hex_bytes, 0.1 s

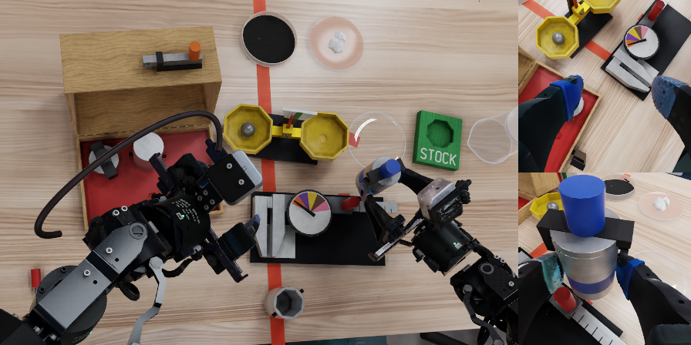R 321 774 165, -57 35 74, 80 1 60, 40. L 120 714 119, 64 68 36, 58 -12 -80, 57. Camera 873, 20 96 21, 98 -20 0

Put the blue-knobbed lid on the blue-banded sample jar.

7E588F84C78C7FD831FFF7CB7998088617937925C8
